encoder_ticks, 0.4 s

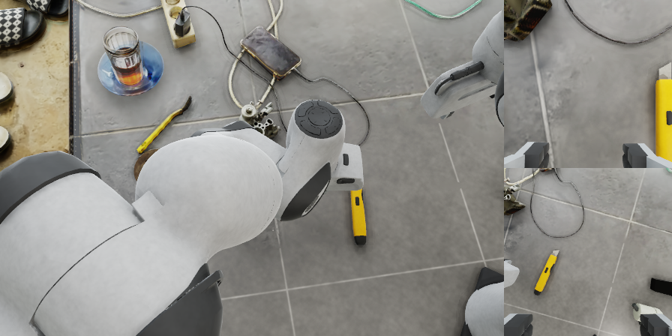R joints -25 -39 -13 -157 -10 119 53, 325 -308 324, 0 0 -100, 22 -97 0, 78. L joints -10 23 8 -130 -11 153 11, 308 -60 97, -1 -3 -100, -22 -97 3, 54. Camera 4 106 994, 38 -7 -92, -19 -98 0
1758,1602,1898,260,1939,3397,2655,78,1932,2309,2141,574,1922,3788,2173,54

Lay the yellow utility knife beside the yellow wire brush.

1758,1602,1898,260,1939,3397,2655,78,1870,2410,2146,697,1942,3754,2073,56
